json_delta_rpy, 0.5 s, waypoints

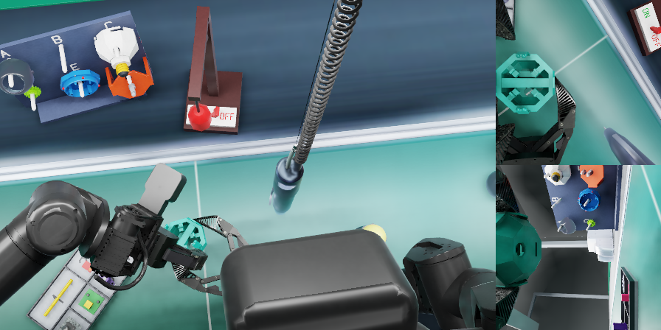R 259 164 159, 60 80 8, -80 60 0, 78. L 247 159 180, 14 -25 -96, -60 -79 12, 95. Camera 69 50 1217, 29 -3 -96, -11 -99 0

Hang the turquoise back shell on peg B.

{"right": {"position": {"x": -0.3, "y": 0.0, "z": 0.0}, "rotation": {"roll": 0.0, "pitch": 0.0, "yaw": -0.1}, "grip": 0.69}, "left": {"position": {"x": 1.6, "y": -6.2, "z": -19.7}, "rotation": {"roll": -0.2, "pitch": 0.2, "yaw": 0.0}}}
